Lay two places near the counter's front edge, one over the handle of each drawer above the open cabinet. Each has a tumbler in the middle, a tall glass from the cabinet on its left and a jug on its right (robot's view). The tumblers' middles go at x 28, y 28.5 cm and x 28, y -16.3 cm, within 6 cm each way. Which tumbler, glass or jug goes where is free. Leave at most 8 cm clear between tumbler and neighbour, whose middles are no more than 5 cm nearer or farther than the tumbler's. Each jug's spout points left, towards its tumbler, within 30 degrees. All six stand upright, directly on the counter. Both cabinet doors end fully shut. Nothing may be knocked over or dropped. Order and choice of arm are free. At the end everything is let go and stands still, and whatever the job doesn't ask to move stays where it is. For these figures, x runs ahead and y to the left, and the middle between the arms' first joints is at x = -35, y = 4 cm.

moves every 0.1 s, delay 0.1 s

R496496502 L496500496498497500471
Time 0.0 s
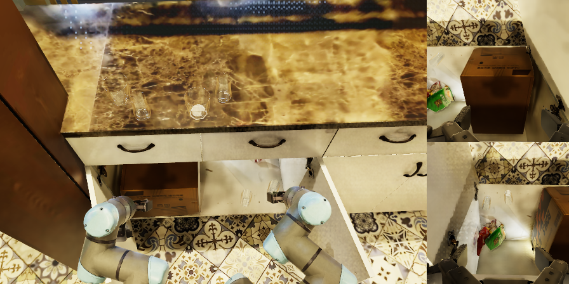C558 R558759355500587550400501497087 L429761349500587549400501499088

R492492505501500501500 L491501491497494500471
R489489507 L488500488496492501472
R489490507 L488501488496493501489
R489489506501500501500 L489500488496493500464
R489489506 L489500488496493499463
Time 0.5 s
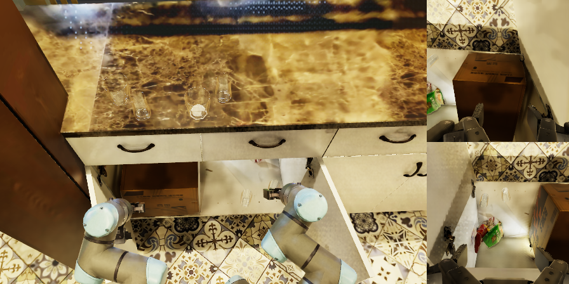C558 R554756357499586550400500497087 L425762345495590544401500490058

R489489507502500500500 L488500488497492499464
R489490507 L488500488496492499481
R490490507 L488500489496492500500
R490489506501499500500 L489499489496493499478
R489489507 L489500489497493499478
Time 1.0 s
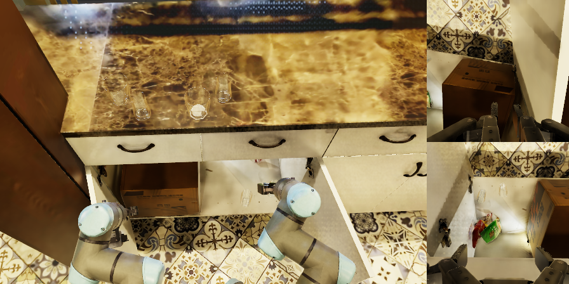C558 R549751360499585552400500497087 L420762340491592537402500478021

R489489507502500500500 L488501488496492499479
R489489507 L488501488496492499495
R490490506502500500500 L488500488496493499500
R489489506 L489500488497493498500
R489489507 L490500488496493498500
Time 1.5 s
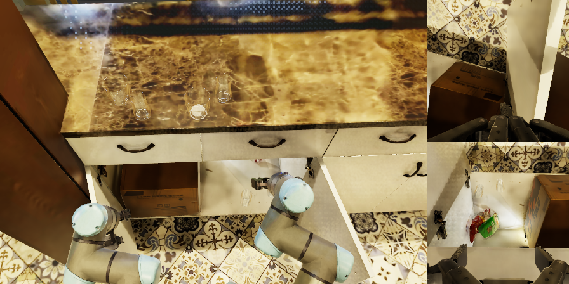C558 R544746363498584554400500496087 L415762334489595531406500467000

R489488507501500500500 L489501488496492498500
R489489507 L489501488496492499500
R489490506502500500500 L489501489497492499500
R489490507 L489500489497493498500
R490490507 L488500489497493498500
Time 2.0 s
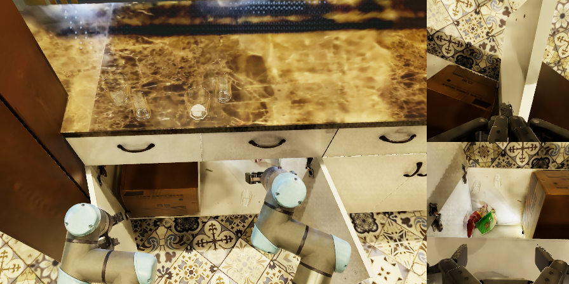C558 R539742366498583555400500496087 L410763329488596524410500456000

R489489507501500501500 L489500488496492498500
R489489507502500501500 L489501488496492498500
R489489506 L489501488496492498500
R489489507 L489501489497493497500
R489489506501499500500 L490500489497493497500
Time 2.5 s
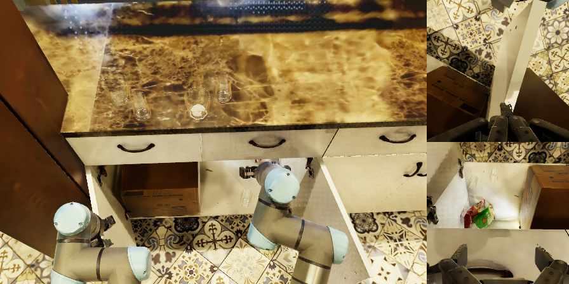C558 R534737368498582557400500496087 L405763323489598517416500446000

R489489507 L489500488497493497500
R489489507502500500500 L489500488497492498500
R489489507 L489500488497492498500
R489490506 L489500489497492498500
R489489506501499500500 L489501488497493497500
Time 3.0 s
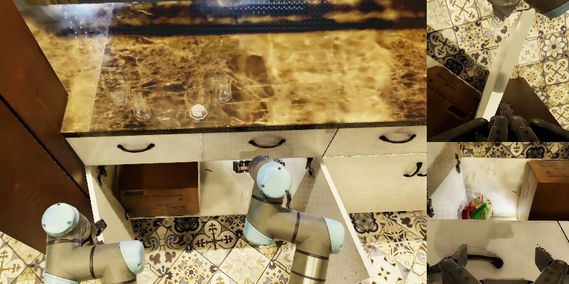C558 R530732371497581559400500496087 L400764318491599511423500436000

R489490507 L489501488497493497500
R489489507502500500500 L489501488497493497500
R489490507 L490500489497493497500
R489489506 L494506493498495498500
R489489507501500500500 L498511497
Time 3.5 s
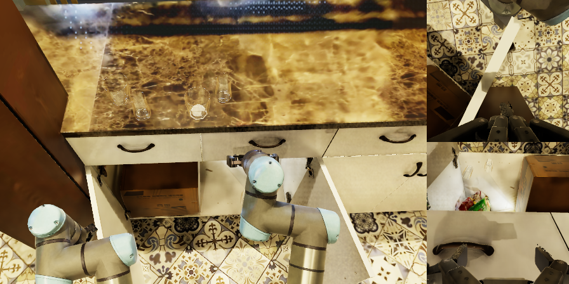C558 R525728374497580560400500496087 L395764313494600505430500428000

R489489506 L500517500
R489490507502499500500 L500517501
R489489507 L501517501
R489489507 L501516500
R488489506501500500500 L501516500
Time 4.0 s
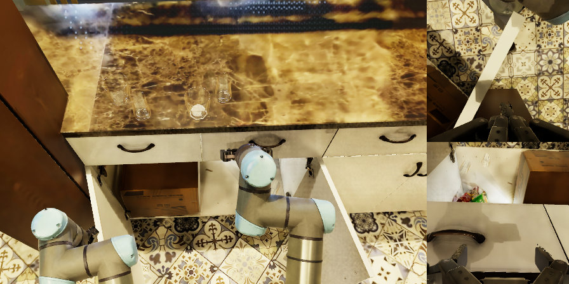C558 R520723377497579562400500495087 L395771312495600505431500427000

R489490506 L500515500
R489490506502500500500 L504513502
R490489507 L507511503
R489490506 L512507504500501500500
R489489507501500500500 L514503505
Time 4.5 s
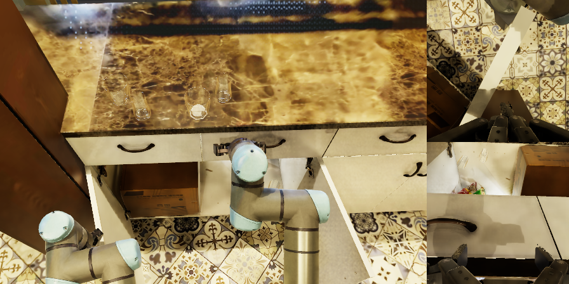C558 R515718380497577563400500495087 L397777313495600505431500427000

R488490506 L515500506500503500500
R489489507502500500500 L515500506
R489489507 L515501505500503500500
R489489507 L516501505500502500500
R488489507501500500500 L516501505500503500500
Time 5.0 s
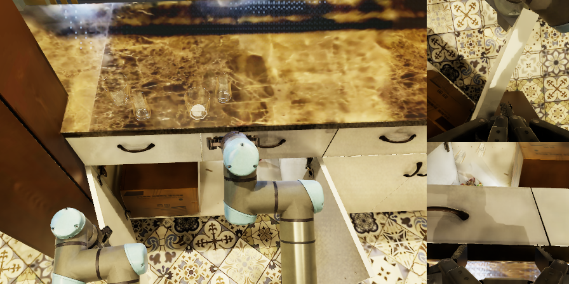C558 R510713383497576565400500495087 L403777315495600505429500430000

R489491506 L515500506
R489491506502500500500 L514501506500503500500
R489490506 L514501507500503500500
R488489507 L514500507500504500500
R489489507501499500500 L515500508500504500500
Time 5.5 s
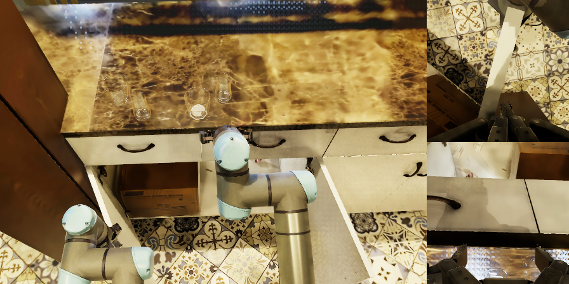C558 R505709385497575566400500495087 L410777318495600506426500433000

R489489506 L514500507500504500500
R489489506502500501500 L515500508500504500500
R488489507 L514500508500503500500
R489491507 L514500507500503500500
R489490506501499500500 L513500508500503501500
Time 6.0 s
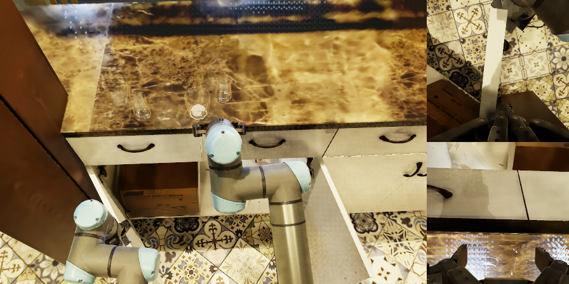C558 R500704388496574568400500495087 L417778322496600506422500438000

R489490506 L513500509500504501500
R489489506 L513500510501504501500
R489490507501500500500 L513499510501504500500
R489490506 L513499511501504500500
R489490506502500500500 L513500510500503500500
